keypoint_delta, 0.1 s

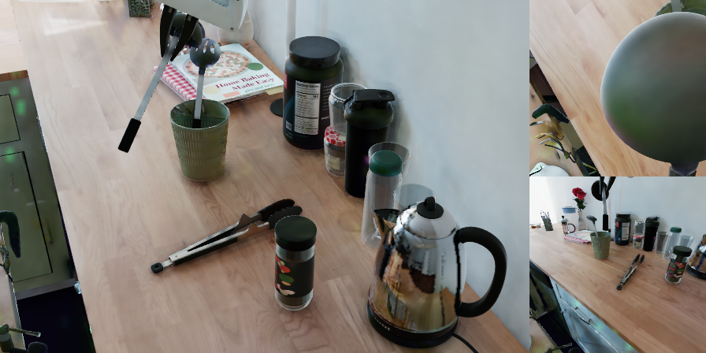R -166 540 1136, -34 94 4, 92 34 -18, 13. Camera 893, 0 58 81, 100 0 0

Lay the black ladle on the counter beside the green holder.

R526510492504498515477491511
